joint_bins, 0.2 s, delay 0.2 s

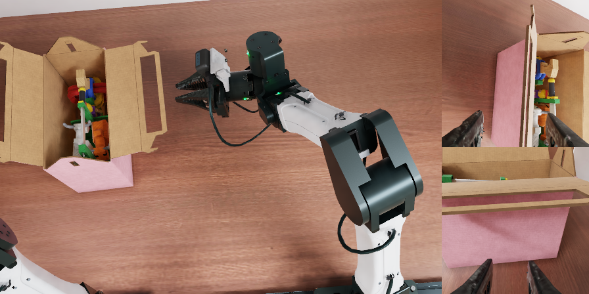R joints 21 123 74 26 -64 -18, 415 82 171, 4 98 -17, 100 -5 -4, 25. L joints 40 116 127 -87 38 21, 388 434 291, 54 -35 -77, 10 -88 47, 42. Camera 38 20 909, 33 -1 -94, -7 -100 -1

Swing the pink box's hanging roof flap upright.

138 131 141 116 135 129 63 125 120 106 144 126 126 79
